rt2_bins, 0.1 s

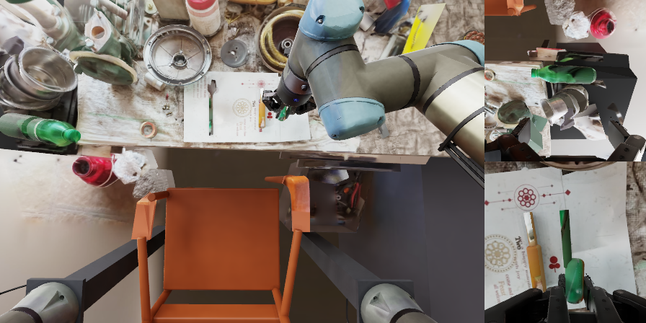R 555 -174 61, -11 2 -99, -13 -99 -1, 22. L 371 538 410, 46 1 -89, 1 100 2, 87. Camera 374 -61 625, 8 0 -100, 0 -100 0

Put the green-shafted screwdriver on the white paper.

0 128 128 122 127 127 128 255 128 128 128 128 128 128 0
